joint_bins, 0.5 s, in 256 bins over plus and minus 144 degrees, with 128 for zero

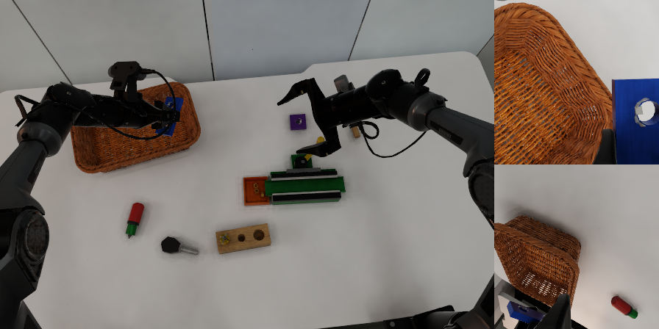R joints 4 121 -77 56 46 37, 424 -114 170, 17 65 -74, -86 -26 -43, 99. L joints -10 128 -93 -48 50 45, 493 145 162, 28 -62 -74, -45 -76 47, 40. Camera 76 34 846, 38 -6 -92, -14 -99 0

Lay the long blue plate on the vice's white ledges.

131 125 127 146 135 140 253 123 121 140 101 130 127 0
